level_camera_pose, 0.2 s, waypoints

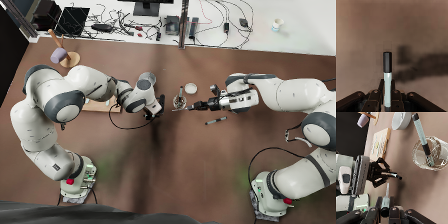R 136 1001 499, -89 45 5, 45 87 20, 14. L -103 1139 513, 3 100 -1, -6 -1 -100, 12. Camera 1168, 1 90 43, 100 -1 0
R534750375411545505545587520014 L474785378503600499494499400012

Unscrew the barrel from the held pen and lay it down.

R534750375411545505545587520000 L473787378501600500494500400000
